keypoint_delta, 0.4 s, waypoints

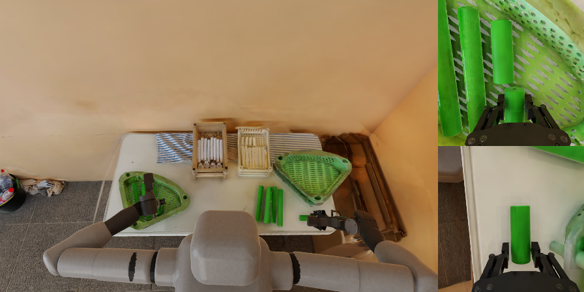R 462 1234 342, -33 87 36, 1 -38 93, 32. L -285 1233 414, -9 94 34, 97 0 24, 28. Camera 1259, 1 86 52, 100 -1 0

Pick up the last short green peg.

R500500501499490524499510476 L501501501509499502492499498
